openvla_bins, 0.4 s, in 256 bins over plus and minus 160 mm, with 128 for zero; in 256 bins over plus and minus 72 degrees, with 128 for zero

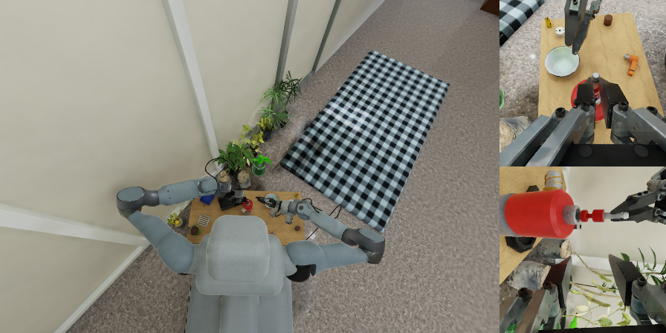R 53 204 1268, -88 -18 45, -31 -51 -80, 42. L -15 211 1242, 69 37 62, -11 90 -42, 8. Camera 1557, 2 -42 -91

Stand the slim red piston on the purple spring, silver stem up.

128 128 128 128 128 128 105 128 128 129 129 127 128 0
